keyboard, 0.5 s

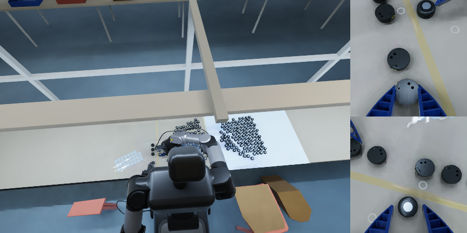R -141 1381 407, -53 82 -21, -37 0 93, 36. L -207 1406 281, 13 73 67, 98 0 -19, 25. Camera 1420, -1 87 49, 100 1 0

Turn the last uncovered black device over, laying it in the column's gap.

R> a4 f19 s1 L> d1 r5 w1 q1 l1 z18
